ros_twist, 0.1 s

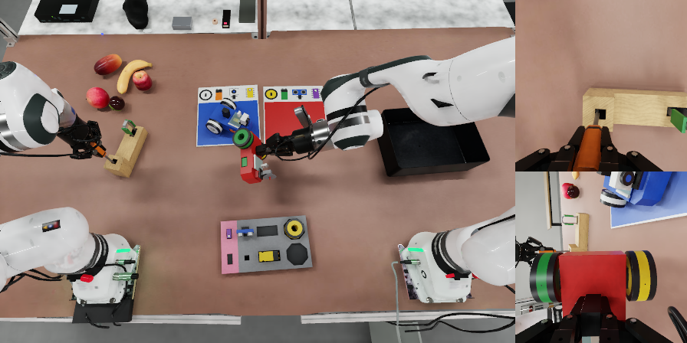R 311 17 165, -2 91 -42, 1 -42 -91, 19. L 315 548 164, -3 0 -100, 98 -20 -3, 21. Camera -56 18 936, 36 1 -93, 0 -100 -2

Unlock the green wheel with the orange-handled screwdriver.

right_twist: {linear: {x: 0.000, y: 0.000, z: 0.000}, angular: {x: 0.00, y: 0.00, z: 0.00}}
right_gripper: {position: 0.000}
left_twist: {linear: {x: 0.004, y: -0.007, z: 0.106}, angular: {x: 0.00, y: 0.00, z: 0.00}}
left_gripper: {position: 0.000}
